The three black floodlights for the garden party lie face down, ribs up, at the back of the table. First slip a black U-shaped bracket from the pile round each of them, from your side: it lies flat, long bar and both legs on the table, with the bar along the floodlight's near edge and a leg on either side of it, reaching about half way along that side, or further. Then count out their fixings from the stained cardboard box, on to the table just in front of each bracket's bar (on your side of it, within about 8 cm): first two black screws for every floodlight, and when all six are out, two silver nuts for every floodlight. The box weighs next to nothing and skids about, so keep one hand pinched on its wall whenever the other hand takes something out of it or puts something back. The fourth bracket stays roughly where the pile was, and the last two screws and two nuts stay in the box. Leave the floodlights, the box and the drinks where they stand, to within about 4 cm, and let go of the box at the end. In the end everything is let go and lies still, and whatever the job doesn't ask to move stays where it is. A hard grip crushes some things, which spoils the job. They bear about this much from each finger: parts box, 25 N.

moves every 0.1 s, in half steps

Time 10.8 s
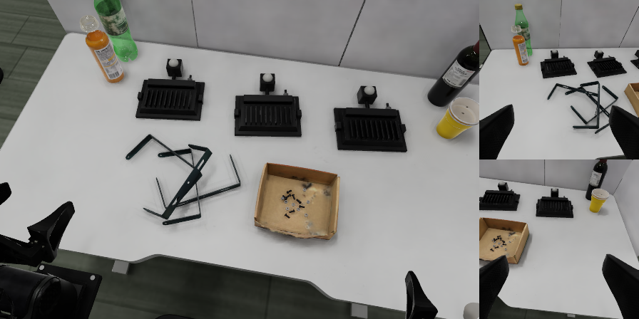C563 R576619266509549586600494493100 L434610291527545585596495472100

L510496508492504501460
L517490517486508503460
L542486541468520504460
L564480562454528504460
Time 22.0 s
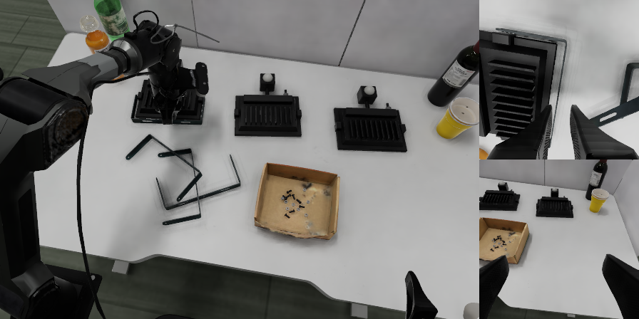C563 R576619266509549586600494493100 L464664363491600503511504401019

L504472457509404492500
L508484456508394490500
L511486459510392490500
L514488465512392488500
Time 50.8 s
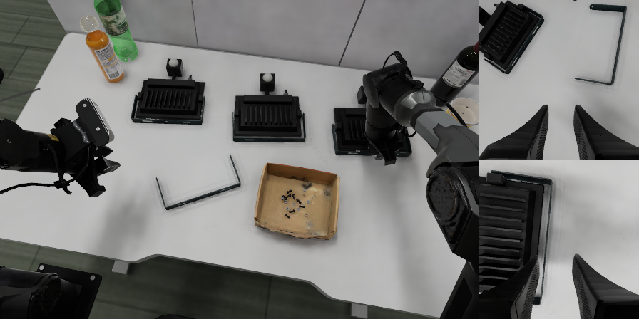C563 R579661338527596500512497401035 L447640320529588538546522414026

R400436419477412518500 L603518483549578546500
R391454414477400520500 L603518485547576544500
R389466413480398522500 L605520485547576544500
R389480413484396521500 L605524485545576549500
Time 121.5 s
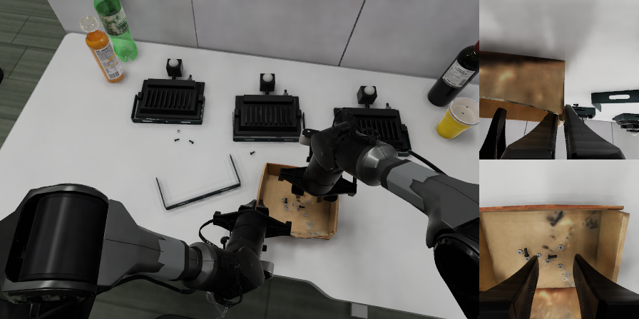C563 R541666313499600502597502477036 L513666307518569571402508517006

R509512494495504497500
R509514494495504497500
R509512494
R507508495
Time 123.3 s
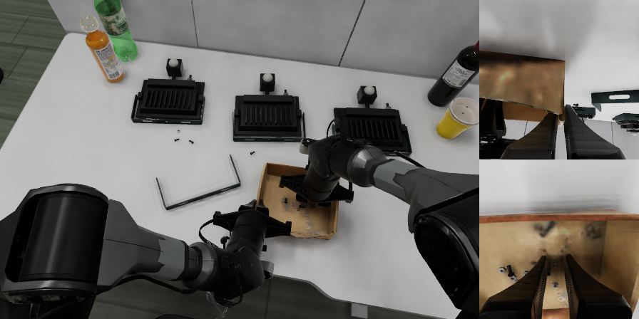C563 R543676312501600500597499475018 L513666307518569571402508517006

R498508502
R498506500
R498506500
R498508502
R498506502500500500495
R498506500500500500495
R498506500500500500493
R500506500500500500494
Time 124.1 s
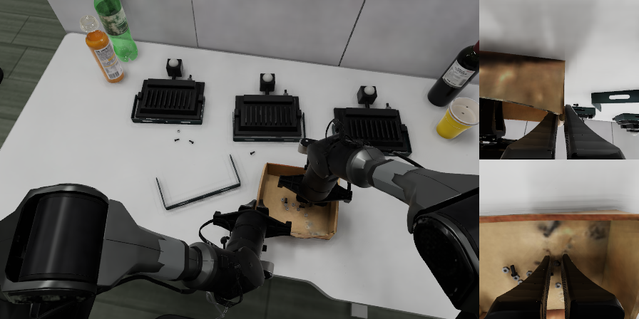C563 R542676313500600501597500475011 L513666307518569571402508517006

R502498500500500500495
R506490499498500498495
R507466495498500498495
R507444493500500498495
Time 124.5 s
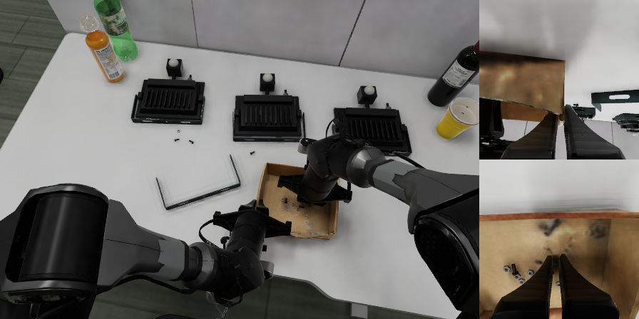C563 R542674312500600500597500475006 L513666307518569571402508517006

R503434493500500500495
R499434496502500500506
R496452499
R494470501
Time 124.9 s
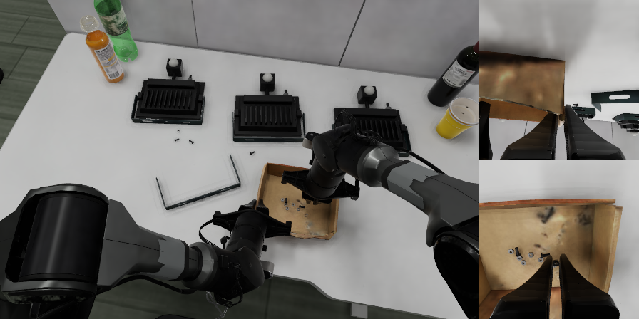C563 R543667311500600500597500474006 L513666307518569571402508517006

R496480503
R495482505
R495482505
R495482505
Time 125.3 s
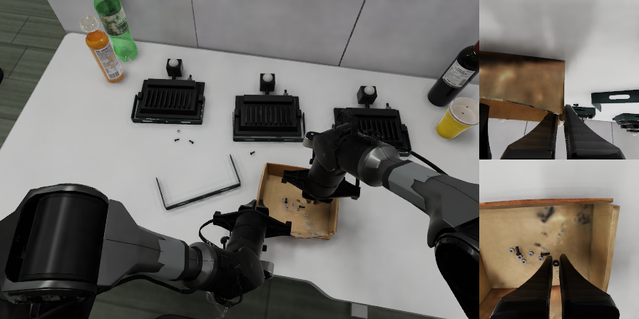C563 R543666311500600500597500474006 L513666307518569571402508517006

R494486503
R496492501
hold
hold
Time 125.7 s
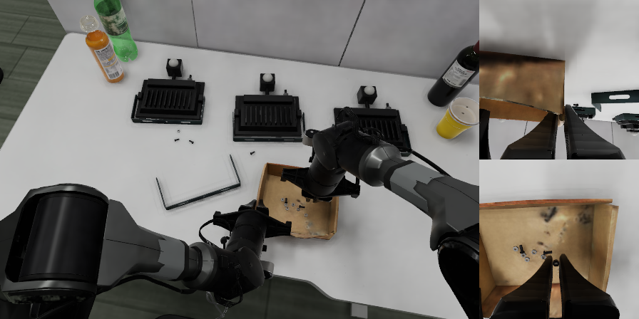C563 R542665311500600501597500475006 L513666307518569571402508517006

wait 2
R486494511502494502500
R469488522505490505500
R433474547512480508500
R406468562516470511500
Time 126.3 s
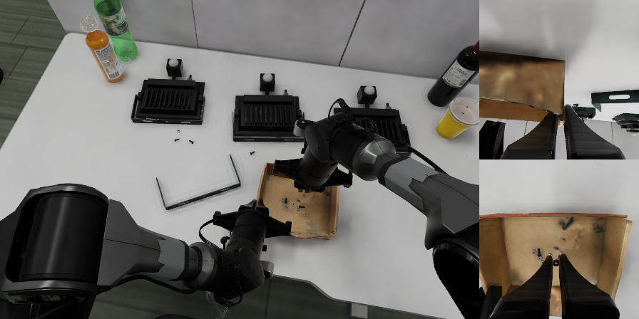C563 R536661317497600507598504481006 L513666307518569571402508517006

R381472574519462513500
R370480581521460513500
R367500583522458510500
R365516584524458510500
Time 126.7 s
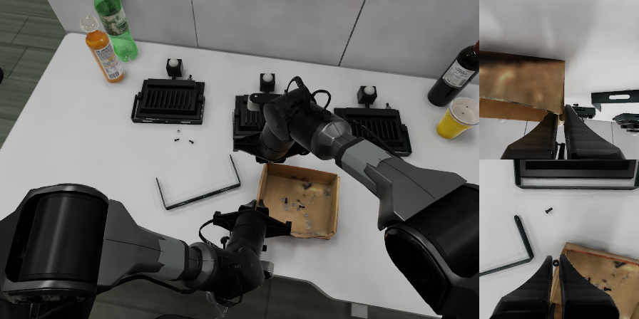C563 R514657331488598518599511504006 L513666307518569571402508517006

R367528585526458508500
R364534590528458509500
R362534592530460509500
R363536594534460506500
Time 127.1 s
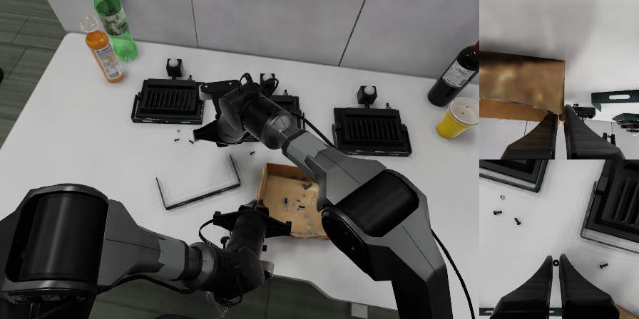C563 R492662346479593529595513528006 L513666307518569571402508517006

R379540583531464504500
R395544572529468503500
R434548549518478501500
R462552527512486498500
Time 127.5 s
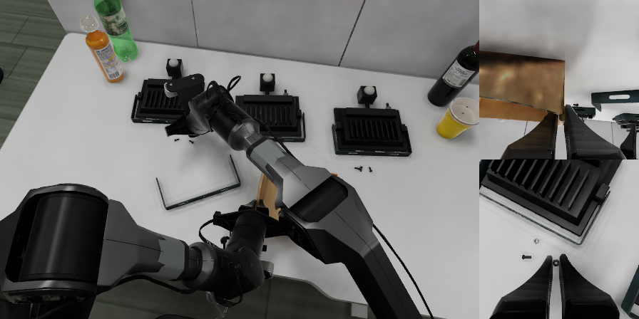C563 R476668357471588538589511544006 L513666307518569571402508517006

R486542513504492497500
R495530507
R497516505
R498510502
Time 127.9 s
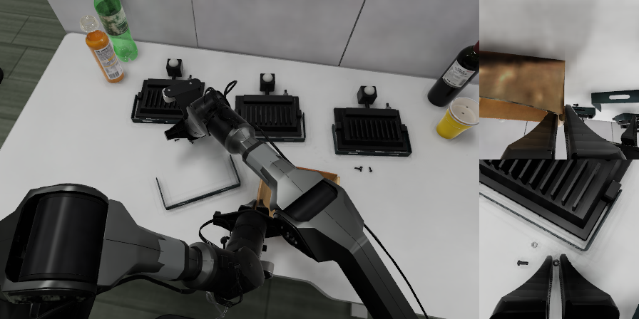C563 R474673358471588538588509546006 L513666307518569571402508517006

R498508502
R500508502
R500508502
R500508502
R500508502
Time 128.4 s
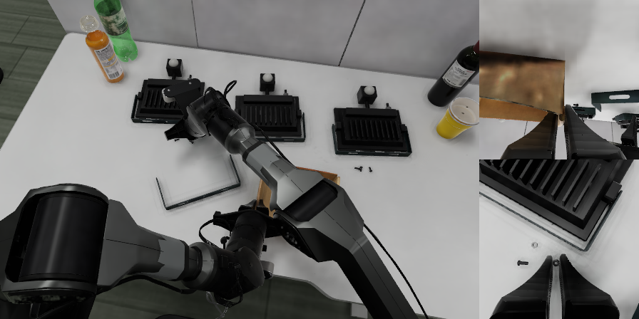C563 R474673358471588538588509547006 L513666307518569571402508517006

R500508502
R500506502
R500506500
hold
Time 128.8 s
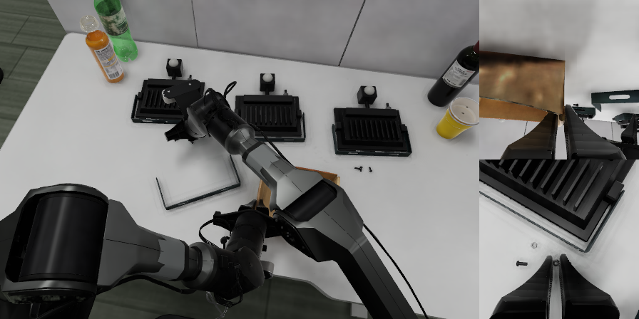C563 R474673358471588538588509547006 L513666307518569571402508517006

hold
hold
hold
R500500500500500500514
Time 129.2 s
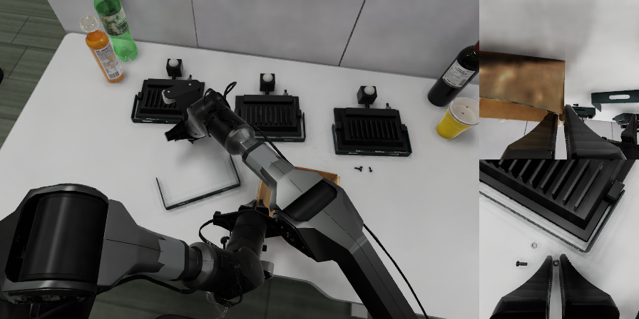C563 R474674358471588538588509547009 L513666307518569571402508517006

R500500500500500500508
hold
hold
hold
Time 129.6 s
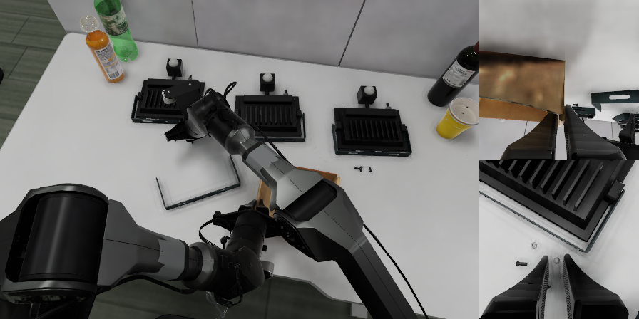C563 R474674358471588538588509547014 L513666307518569571402508517006

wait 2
R500496500
R500494500
R505474495500502500500
R511456492498504500500
R534430474492508499522
R555406455487514498522
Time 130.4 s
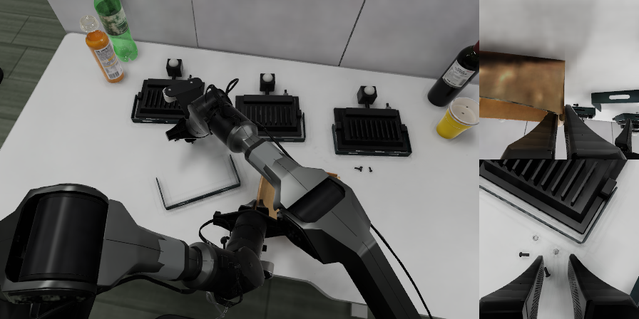C563 R477668355472589536588509546030 L513666307518569571402508517006

R585406432481522497511
R605418420475526496500
R620438409473530495500
R625452404470532493500
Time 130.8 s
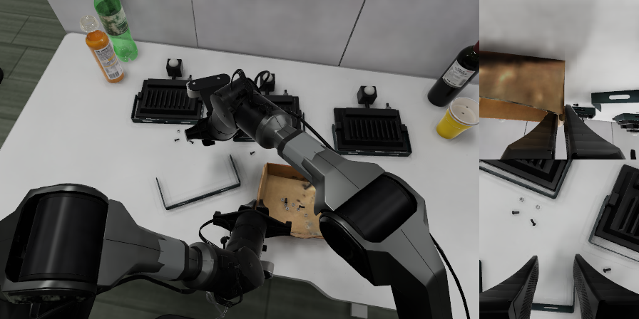C563 R493655342479594528594511533036 L513666307518569571402508517006

R628462399470534491500
R628468397472534491500
R627484395472534489500
R627498395474536489500
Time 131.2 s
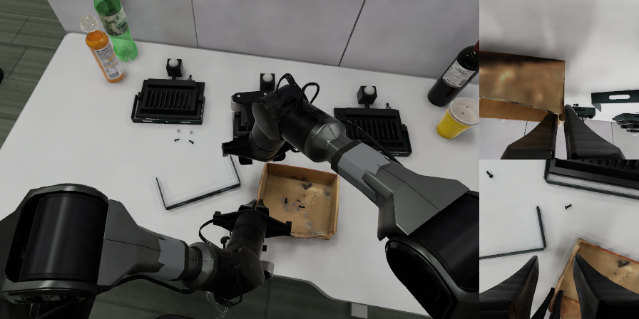C563 R512651327487598518598510517036 L513666307518569571402508517006

R626524398474534489500
R622542400475534486500
R605564416479530487500
R587578431484526491500
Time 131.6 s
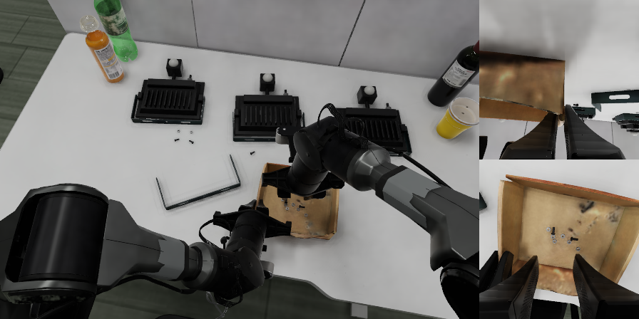C563 R532657310497600504600503498036 L513666307518569571402508517006

R559570457493518493500
R540556474497512494500
R521528492500506498500
R512514498
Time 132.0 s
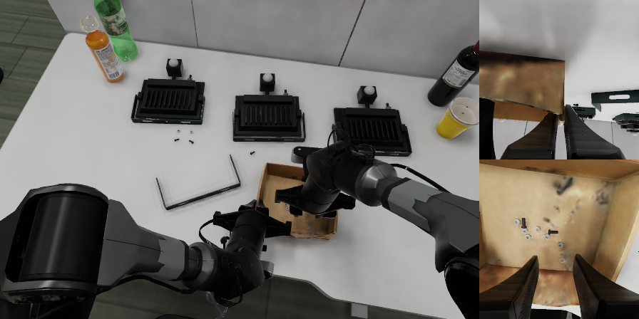C563 R539667304499600501600501490036 L513666307518569571402508517006

R508506499
R506504497
R508504497
R508504497
R506504497
R504504497
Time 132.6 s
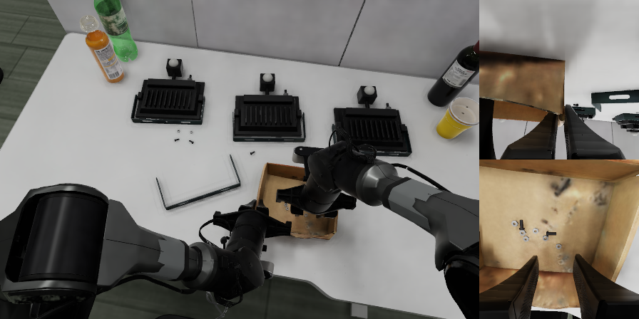C563 R540668304499600501599501489036 L513666307518569571402508517006

R504502497
hold
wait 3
R500506500502500500495
R502514500500500500495
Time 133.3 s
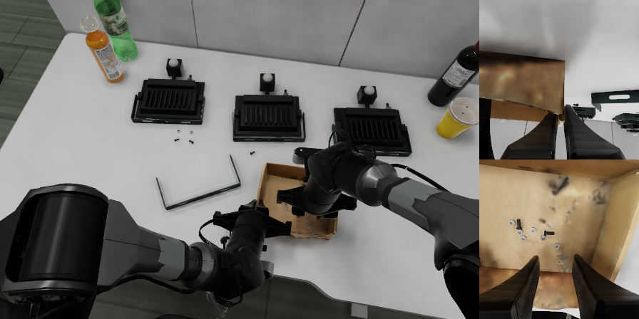C563 R540668304500600500599500490033 L513666307518569571402508517006

R502524502500500500492
R501532504502500500492
R499528506502500500492
R499524506502500502492
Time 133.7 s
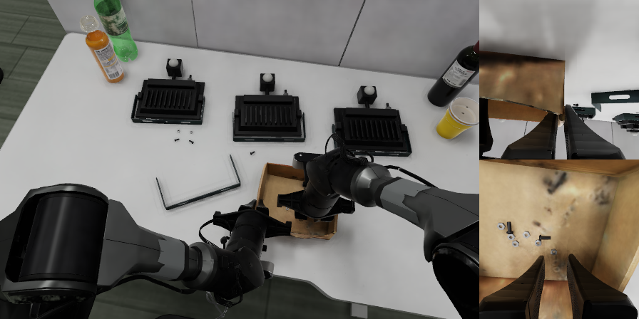C563 R541673303501600499599499489021 L513666307518569571402508517006

R497516505502500502494
R497514505
R496512503
R496512503
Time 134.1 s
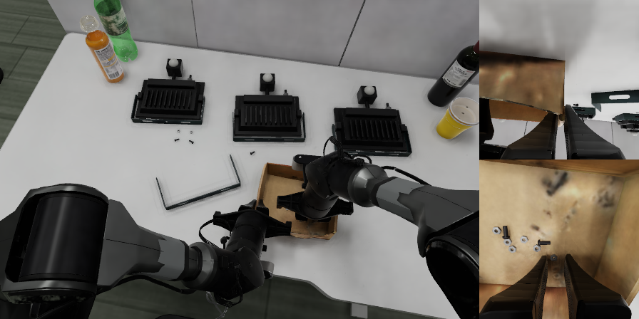C563 R541675304501600500599499489017 L513666307518569571402508517006

R498510502
R498508502
R496506503
R496506503
R498506502
R498506502
R498506502502500502495
R496506503502500502495
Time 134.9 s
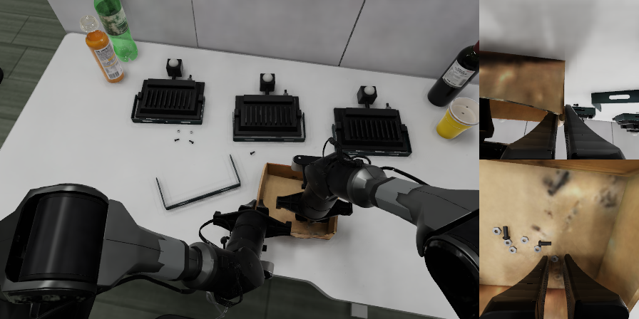C563 R541676304500600500599500489015 L513666307518569571402508517006

R498506502500500500493
R500506502500500500494
R504498501500500500495
R507490503500500498495
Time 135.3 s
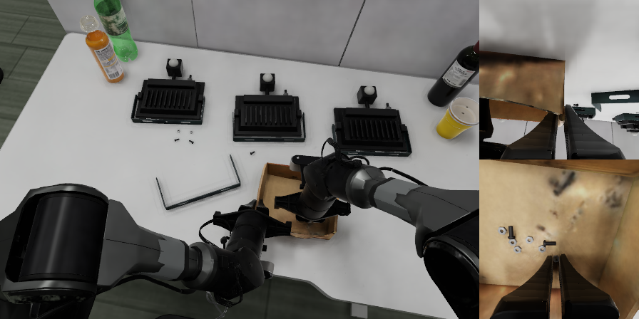C563 R540676304500600501599501490006 L513666307518569571402508517006

R508466499500500498495
R507444495500500498495
R503434495500500500506
R499436496
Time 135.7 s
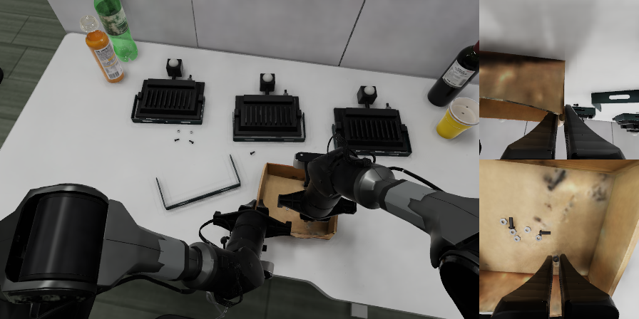C563 R541670302501600500599499489006 L513666307518569571402508517006

R496454501
R494472501
R492482503
R493484505
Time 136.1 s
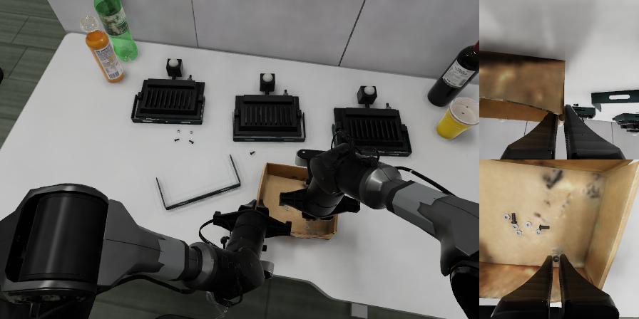C563 R541667302501600499599499489006 L513666307518569571402508517006

R493484505
R493484505
R494486503
R496492501
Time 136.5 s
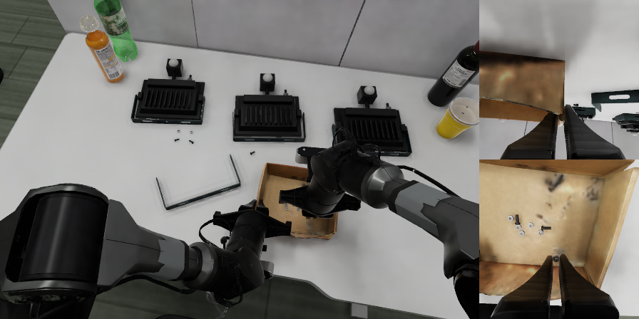C563 R541666303501600500599499489006 L513666307518569571402508517006

R498496500
hold
hold
R493492518
R488484533502502500500
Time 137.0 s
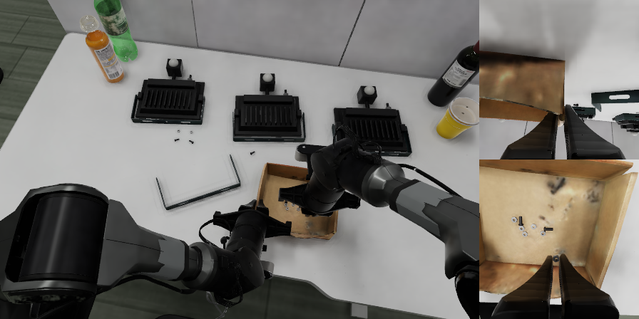C563 R540664305500600501599500489006 L513666307518569571402508517006

R472468570
R463460596500502500500
R456456618502502500500
R454458626
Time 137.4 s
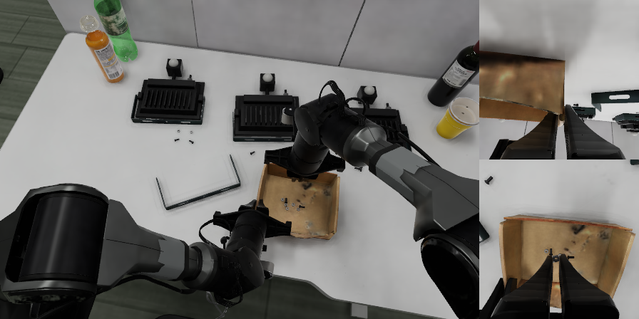C563 R534656319499600505599502488006 L513666307518569571402508517006

R459498619502502500500
R463536610502502500500
R474584582
R481612562495502497500
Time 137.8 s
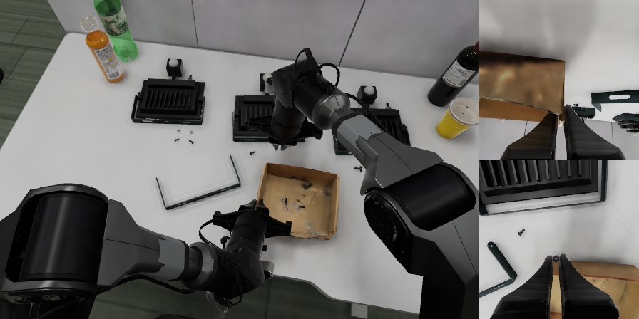C563 R525661339498600506599502487006 L513666307518569571402508517006

R490606536493500497500
R496588523
R501554514
R500532512
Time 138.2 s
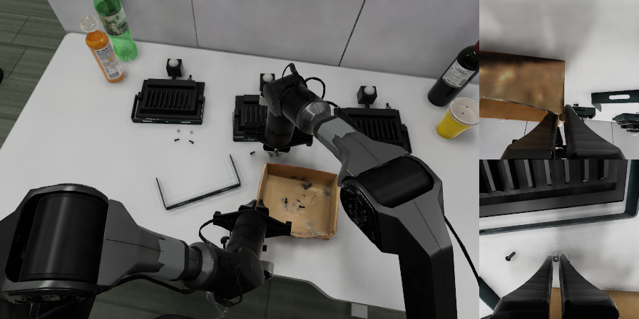C563 R525673342500600502599500487006 L513666307518569571402508517006

R502518510
R501514508
R503512506
R503512506
R503512506
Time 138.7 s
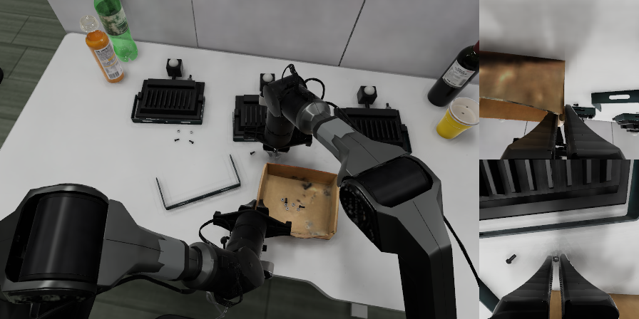C563 R524674342500600503599501487006 L513666307518569571402508517006

R503512506
R503510506
R502506502
hold
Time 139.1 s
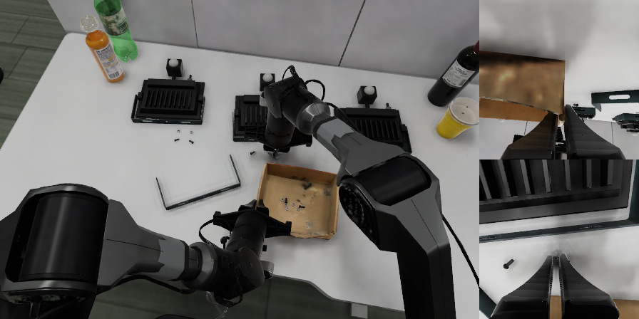C563 R525675343500600503599501487006 L513666307518569571402508517006

hold
hold
hold
R500502498500500500514
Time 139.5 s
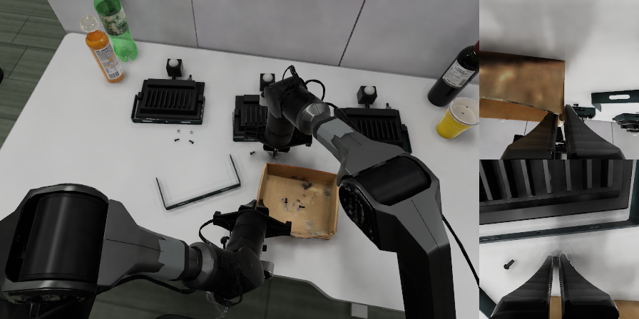C563 R525675343499600503599501487009 L513666307518569571402508517006

R500502498500500500508
hold
hold
hold
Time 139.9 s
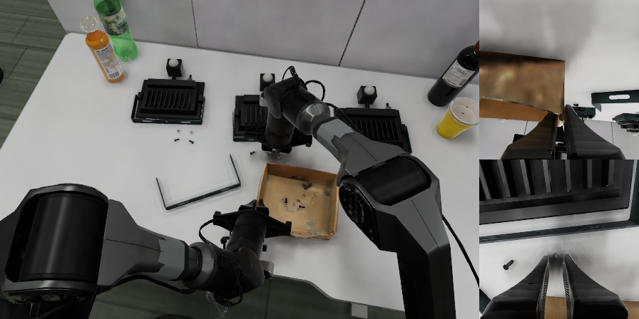C563 R525675343499600503599501487014 L513666307518569571402508517006

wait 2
R500496500
R500492500
R502470498
R503450493
R506410479502498502522
R510380464502496502522
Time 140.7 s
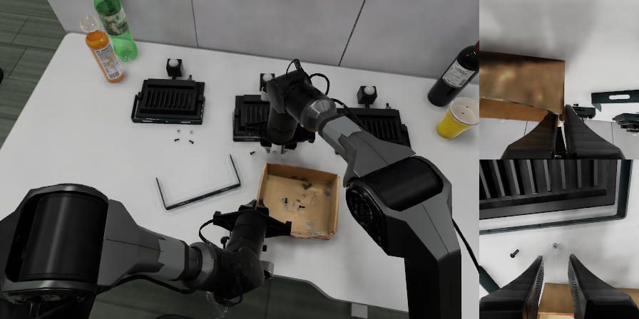C563 R525670343499600505599502487025 L513666307518569571402508517006

R518382434502490500511
R524398410498488498500
R530456385493484495500
R531504370491480494500
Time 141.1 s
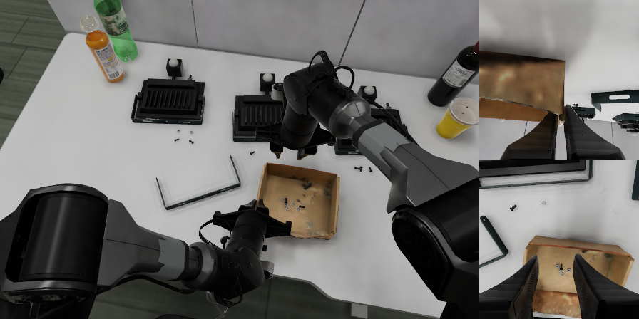C563 R530653327499600504600501493036 L513666307518569571402508517006

R526556386491482496500
R518586411495484497500
R509580450500488500500
R502564475502492502500
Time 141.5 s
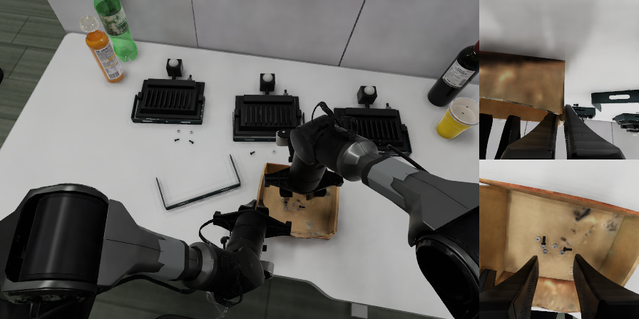C563 R534665312501600499600499500036 L513666307518569571402508517006

R497532496504494501500
R496516501
R498508498
R498506498
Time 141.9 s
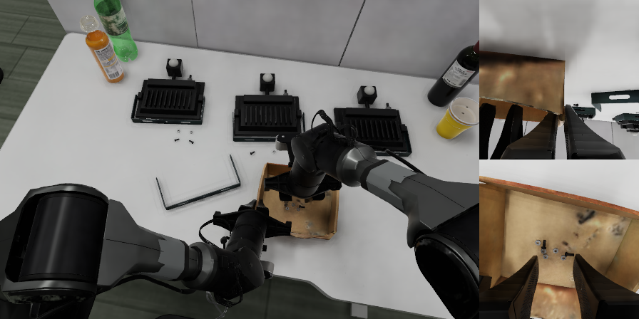C563 R534667312500600501600500501036 L513666307518569571402508517006

R500506498
R500504498
R500504498
hold
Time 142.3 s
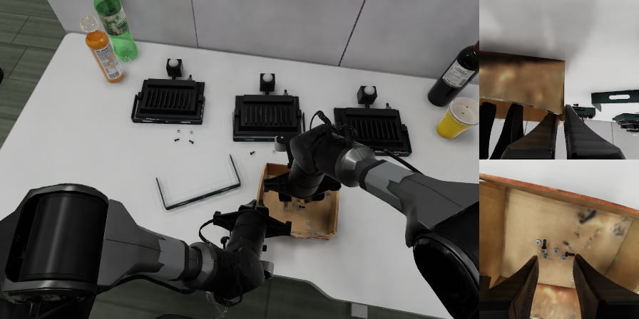C563 R534668311500600501600500502036 L513666307518569571402508517006

hold
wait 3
R500506500500500500495
R500512502500500500495
R501524504500500500492
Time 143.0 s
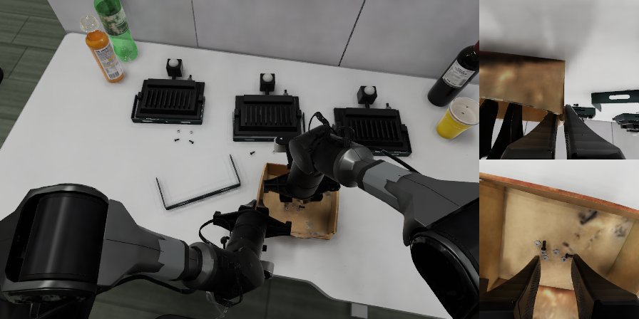C563 R534669312501600500600499502030 L513666307518569571402508517006

R501532504500500500492
R501530504500500500492
R503524504500502500492
R503516504500502500492
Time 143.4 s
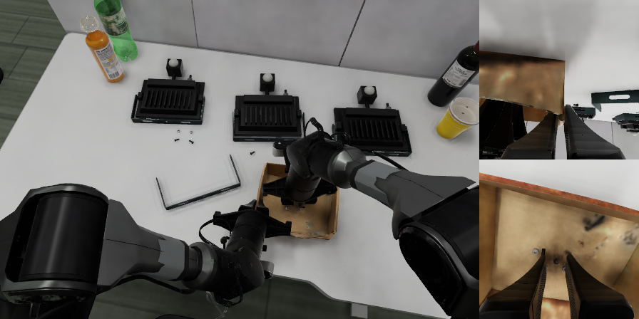C563 R534674312501600500600499503018 L513666307518569571402508517006

R502514502500502500493
R502512502
R502512502
R502510500
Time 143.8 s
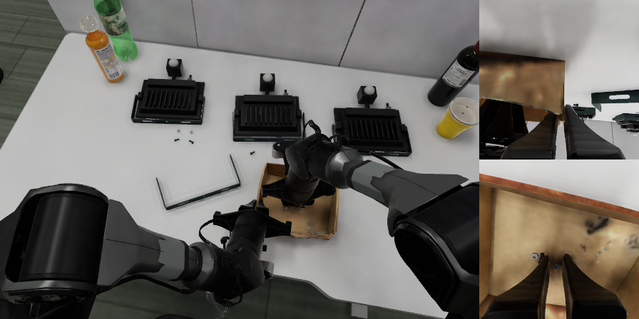C563 R534675312501600500600499503013 L513666307518569571402508517006

R502508500
R502508502
R502508502
R502506502
R502508502
R502508502500502502495
R502506500500502502495
R504506499500502500495
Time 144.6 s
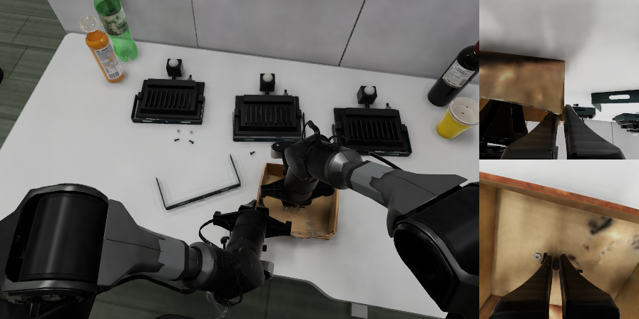C563 R533676312500600500600500503006 L513666307518569571402508517006

R506506501500502500495
R508506501500502500495
R508506501500502500495
R508506501500502500495
R508506501500502498506
R508506501
R508498501
R508490501
R508466497
R509444492
R507434493
